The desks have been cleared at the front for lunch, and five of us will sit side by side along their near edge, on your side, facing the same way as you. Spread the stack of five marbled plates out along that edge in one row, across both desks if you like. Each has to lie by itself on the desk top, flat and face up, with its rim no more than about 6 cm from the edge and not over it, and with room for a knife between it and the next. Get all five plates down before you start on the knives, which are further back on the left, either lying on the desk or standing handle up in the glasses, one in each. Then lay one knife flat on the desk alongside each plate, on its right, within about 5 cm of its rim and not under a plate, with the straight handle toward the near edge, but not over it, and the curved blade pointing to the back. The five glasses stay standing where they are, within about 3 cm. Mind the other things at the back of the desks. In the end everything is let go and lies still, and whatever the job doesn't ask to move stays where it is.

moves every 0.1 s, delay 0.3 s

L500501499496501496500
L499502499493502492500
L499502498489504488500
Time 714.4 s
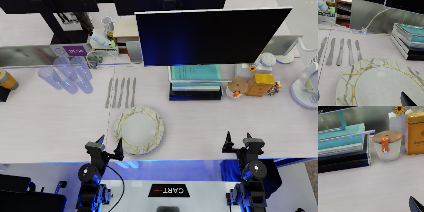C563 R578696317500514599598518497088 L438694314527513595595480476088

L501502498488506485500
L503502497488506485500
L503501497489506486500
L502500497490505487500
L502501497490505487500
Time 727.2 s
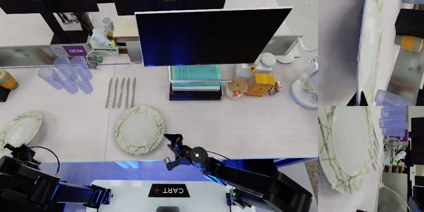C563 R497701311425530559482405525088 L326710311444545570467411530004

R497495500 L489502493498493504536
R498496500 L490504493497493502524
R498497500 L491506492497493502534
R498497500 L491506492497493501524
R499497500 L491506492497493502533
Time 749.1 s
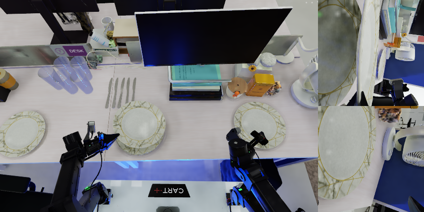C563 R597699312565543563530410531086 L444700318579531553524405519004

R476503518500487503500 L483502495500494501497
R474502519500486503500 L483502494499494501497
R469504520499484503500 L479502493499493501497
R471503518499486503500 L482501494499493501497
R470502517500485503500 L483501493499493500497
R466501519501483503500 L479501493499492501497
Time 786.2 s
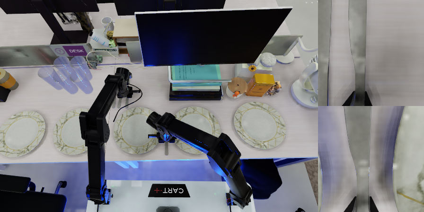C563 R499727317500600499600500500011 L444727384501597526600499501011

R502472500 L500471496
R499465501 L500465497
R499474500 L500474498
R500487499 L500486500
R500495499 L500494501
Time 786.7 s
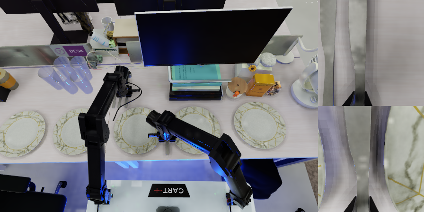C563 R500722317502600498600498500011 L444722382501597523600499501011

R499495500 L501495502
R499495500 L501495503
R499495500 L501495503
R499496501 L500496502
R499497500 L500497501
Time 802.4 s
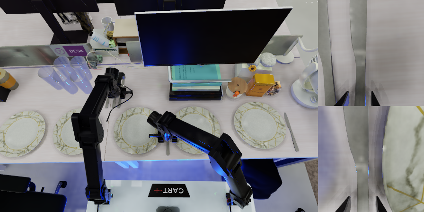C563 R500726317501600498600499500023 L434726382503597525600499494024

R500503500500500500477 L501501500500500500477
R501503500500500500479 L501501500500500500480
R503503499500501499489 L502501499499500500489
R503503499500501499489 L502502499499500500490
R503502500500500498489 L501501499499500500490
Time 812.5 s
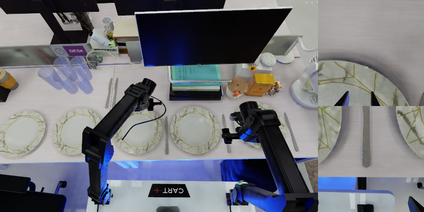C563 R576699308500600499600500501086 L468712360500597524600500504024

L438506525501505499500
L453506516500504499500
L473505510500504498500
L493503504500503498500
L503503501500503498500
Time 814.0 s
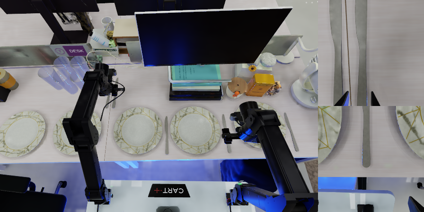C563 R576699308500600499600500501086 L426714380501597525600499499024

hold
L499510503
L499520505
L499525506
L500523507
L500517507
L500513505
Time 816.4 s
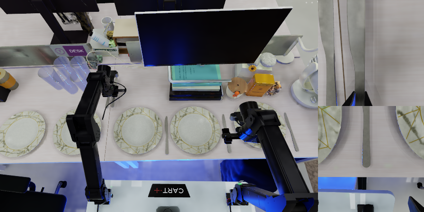C563 R576699308500600499600500501086 L426720382501597523600499499011

L500493501
L500493502
L500493501
L500495501
L500497501
hold
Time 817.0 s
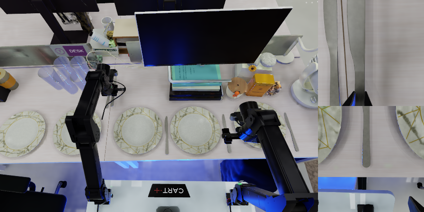C563 R576699308500600499600500501086 L426718382501597524600499499011

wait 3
L499500487
L498501475
L497500470
L497500470502499500490
L497501469
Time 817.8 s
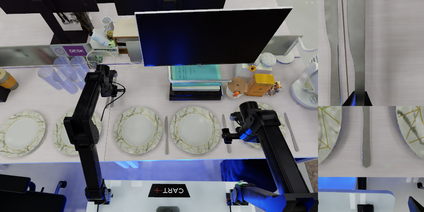C563 R576699308500600499600500501086 L426717378501597523600499499011

L497500470
L496501470
L496502469
L497502468501499500490
L497502469
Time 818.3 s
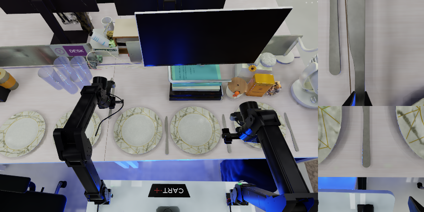C563 R576699308500600499600500501086 L425717361501597524600499499011

L497502469
L497503468
L497503467
L497503467500499500490
L497503468
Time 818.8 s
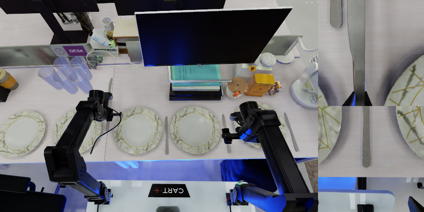C563 R576699308500600499600500501086 L424717345501597525600499500011

L497503467
L497503467
L497504466
L498511472
L498518477
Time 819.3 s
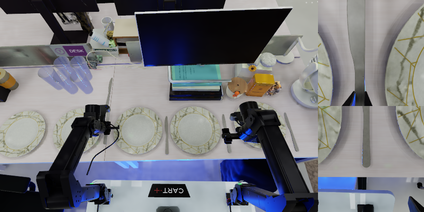C563 R576699308500600499600500501086 L423717328501597526600499501011

L499523488
L499524497
L499519502
L499514502
L500508501500499500515
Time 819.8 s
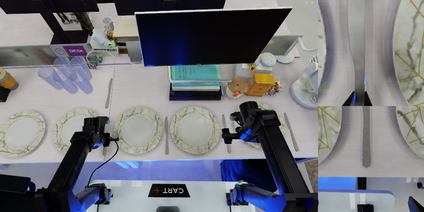C563 R576699308500600499600500501086 L422723317501597525600499501011

L500505500500499500515
L500504499499499500511
L499503499
L499503499
L500503499
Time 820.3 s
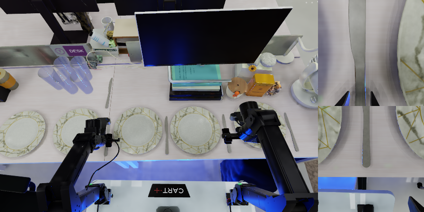C563 R576699308500600499600500501086 L422726318501597526600499501024

L500502499
L499496499
L499489500
L500480500
L500476499
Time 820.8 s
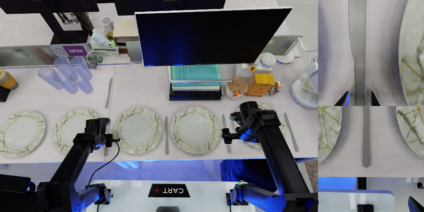C563 R576699308500600499600500501086 L422727318501597525600499502024

L500472497
L500469497
L500480497
L500493497
L500500497
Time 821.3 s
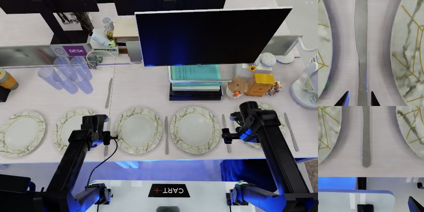C563 R576699308500600499600500501086 L422716318501597526600499502024

hold
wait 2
L499498502
L499496508
L499493516
L498490525
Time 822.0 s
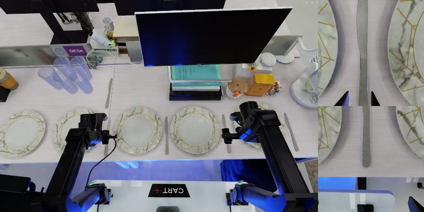C563 R576699308500600499600500501086 L422713318501597525600499502024

L498489532500501500500
L497489538
L496490543
L496492547500502500500
L496496549
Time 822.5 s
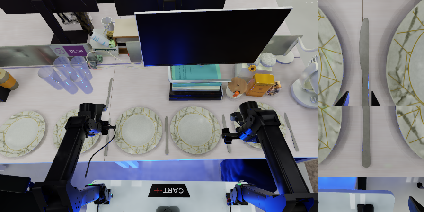C563 R576699308500600499600500501086 L421708330501597525600499501024

L496499549
L496503548
L496506546499502499500
L496510543
L496512539
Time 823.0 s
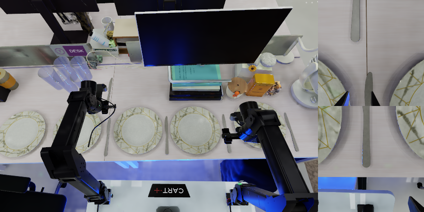C563 R576699308500600499600500501086 L419706354501597526600499500024

L497513534500502500500
L498513528
L498511522
L498509516
L499505509
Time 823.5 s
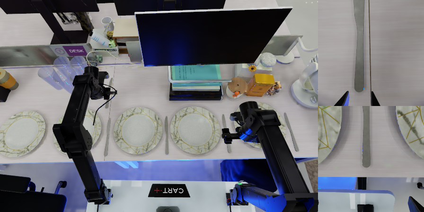C563 R576699308500600499600500501086 L417711374501597525600499499024

L499502503
hold
hold
hold
hold
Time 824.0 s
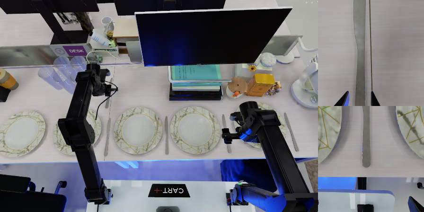C563 R576699308500600499600500501086 L417715380501597525600499498024

L499509502
L498519505
L498526506
L498526507
L499518507
L500514506
L500510504
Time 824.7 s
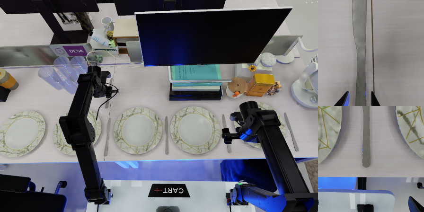C563 R576699308500600499600500501086 L416722381502597524600499498024

L501509503
L501505502500500500495
L501503501500500500495
L501502500500500500477
L501502500500500500480
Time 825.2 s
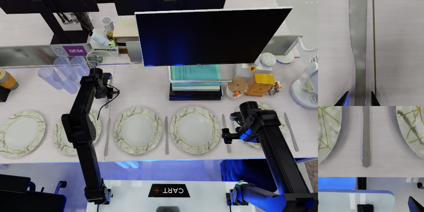C563 R576699308500600499600500501086 L416727383502597525600499498024

L501502500500500500490
L501502500500500500490
L501502500500500500490
L500492500
L500482500
L500471497
L500466495
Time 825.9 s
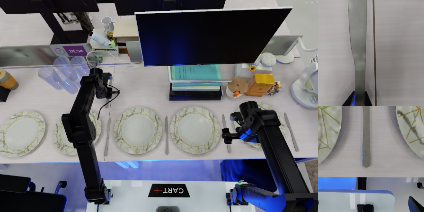C563 R576699308500600499600500501086 L416727383502597525600499498011

L500475495
L500485498
L500494498
L500494499
L500494500
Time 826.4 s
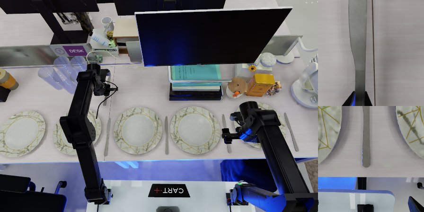C563 R576699308500600499600500501086 L416718383502597524600499498011

L500494500
L500495500
L500496500
L500497500
hold
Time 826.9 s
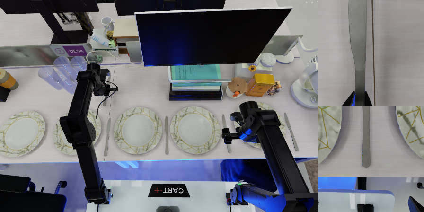C563 R576699308500600499600500501086 L416718382502597524600499498011

hold
L494500486
L489500472
L486499472
L485499474
L486501471
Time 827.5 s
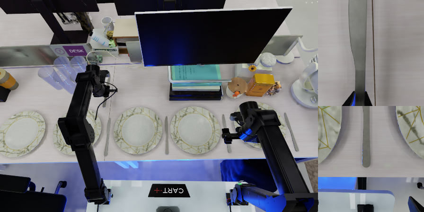C563 R576699308500600499600500501086 L415717378502597523600499498011

L485501470501500500490
L483501472
L482501471
L482501472
L481501472501500500490
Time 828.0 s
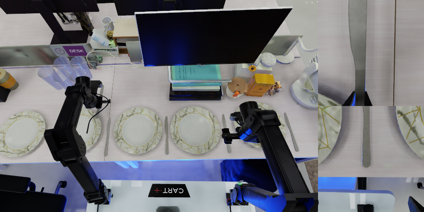C563 R576699308500600499600500501086 L408716362502597524600499499011

L480502472
L479502473
L477502475
L476503475501500499490
L476503476
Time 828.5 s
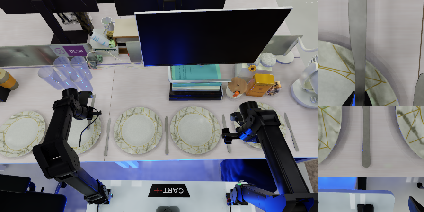C563 R576699308500600499600500501086 L399716347501597524600499500011

L474502478
L472502480
L472503480
L472504480
L471504481
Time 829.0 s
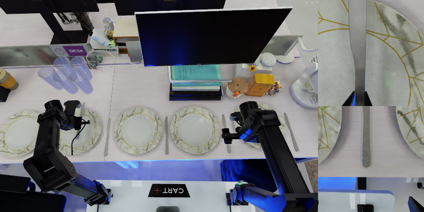C563 R576699308500600499600500501086 L386716335501597526600498501011

L471503483499501499490
L470504486
L469504487
L469505487
L469504487
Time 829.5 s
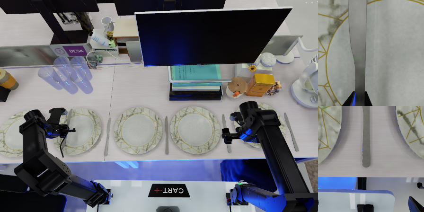C563 R576699308500600499600500501086 L370716326500597526600499502011

L468504488
L469504489500500499490
L474516491
L478527493
L486523497
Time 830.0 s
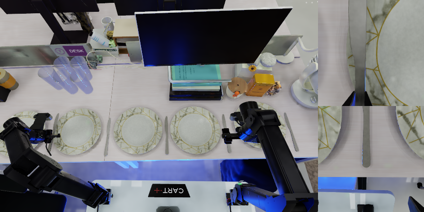C563 R576699308500600499600500501086 L354716320500597525600499502011

L493518500
L498517503
L501515502500501498515
L502509501500501498515
L502505501501501499511
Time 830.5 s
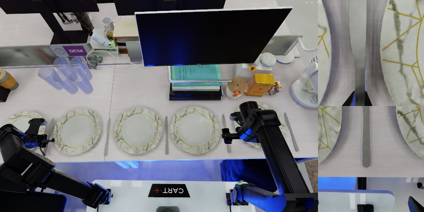C563 R576699308500600499600500501086 L346724317500597525600499503011

L502504501
L502504502
L502503502
L501503501
L501497500
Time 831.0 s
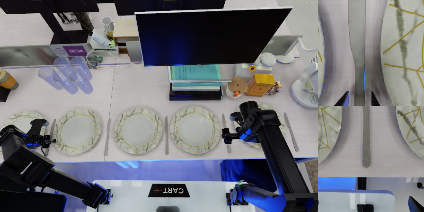C563 R576699308500600499600500501086 L346726317501597525600499502024

L501490500
L501481500
L501474500
L501468500
L501465499
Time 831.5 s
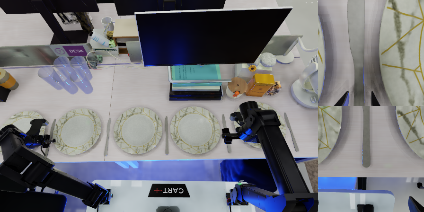C563 R576699308500600499600500501086 L346725317502597525600498502024

L511463491499500499533
L521462484499500499533
L525462480499500499540
L524465480499499499533
L515480486499499499520
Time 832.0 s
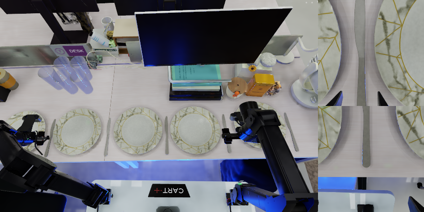C563 R576699308500600499600500501086 L348710316501597526600498501046

L507493493499500499506
L502500497
L501501498
hold
hold
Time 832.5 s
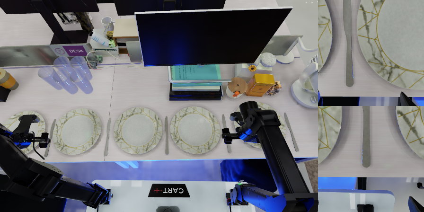C563 R576699308500600499600500501086 L354698311501597526600498501087

hold
hold
hold
hold
hold
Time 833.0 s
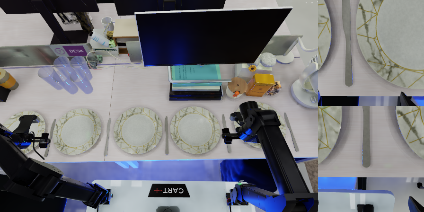C563 R576699308500600499600500501086 L355698311502597525600498501087

hold
hold
hold
hold
hold
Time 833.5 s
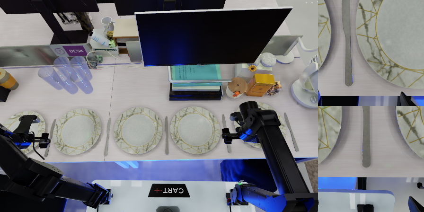C563 R576699308500600499600500501086 L355698311502597525600498501087

hold
hold
hold
hold
hold
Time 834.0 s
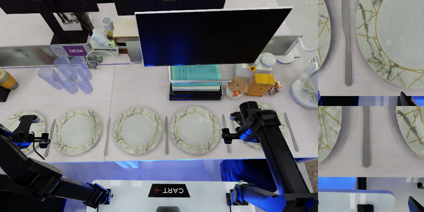C563 R576699308500600499600500501086 L355698311502597525600498501087

done
